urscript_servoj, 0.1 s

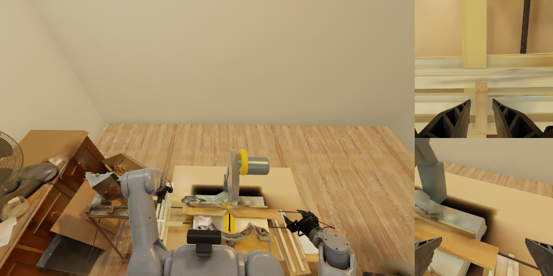R joints 14 57 -8 -127 53 33 49, 249 -419 299, 76 25 -60, 33 -94 2, 78. L joints -34 -79 98 -94 -78 -7 -29, 401 297 99, 1 0 -100, -100 0 -1, 20. Camera -80 -26 1239, 66 4 -75, 3 -100 -2
servoj([0.2381, 0.9942, -0.1379, -2.2154, 0.9281, 0.5713, 0.8499]) # right
rq_move(0) # right
servoj([-0.5979, -1.3757, 1.7046, -1.6396, -1.3653, -0.1208, -0.5018]) # left
rq_move(189) # left

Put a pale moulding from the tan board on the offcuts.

servoj([-0.6333, -1.3803, 1.7044, -1.6623, -1.3677, -0.1157, -0.5172]) # left
